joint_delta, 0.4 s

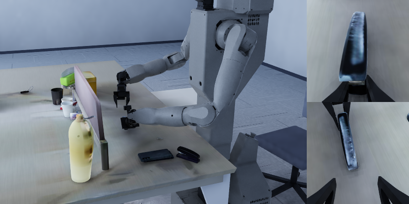R joints 7 -51 7 93 -11 -7 66, 476 -344 94, 22 72 -66, 96 -30 0, 56. L joints 30 18 -63 -77 11 16 43, 487 -184 25, -4 -80 -59, -100 4 1, 22. Camera 1019 1694 887, -33 -88 -34, -94 35 0

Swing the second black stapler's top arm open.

R473509526491514501510499 L561400465663490391578478
